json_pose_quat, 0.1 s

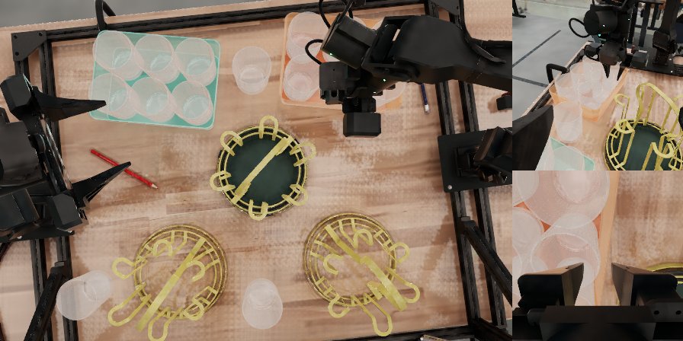R 157 -191 107, 1 12 -99, -99 11 0, 30. L 84 184 343, 27 -91 -32, -96 -28 0, 80. Camera 0 9 799, 4 -1 -100, -11 -99 1
{"right": {"position": [0.157, -0.191, 0.107], "rotation": [0.046, -0.664, 0.745, 0.041], "gripper": 0.030}, "left": {"position": [0.084, 0.184, 0.343], "rotation": [0.351, 0.651, -0.484, 0.467], "gripper": 0.080}}

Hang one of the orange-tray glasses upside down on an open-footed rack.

{"right": {"position": [0.157, -0.191, 0.098], "rotation": [0.046, -0.664, 0.745, 0.042]}, "left": {"rotation": [0.351, 0.651, -0.483, 0.468]}}
